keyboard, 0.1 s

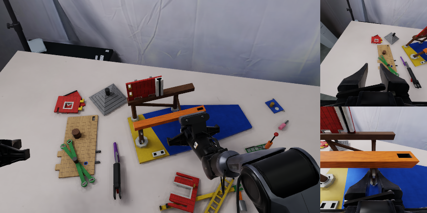R 84 675 446, -26 47 85, 96 0 29, 15. L -363 523 288, 0 70 71, 100 0 0, 31. Camera 734, 0 79 61, 100 0 0

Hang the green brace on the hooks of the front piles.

R> x15
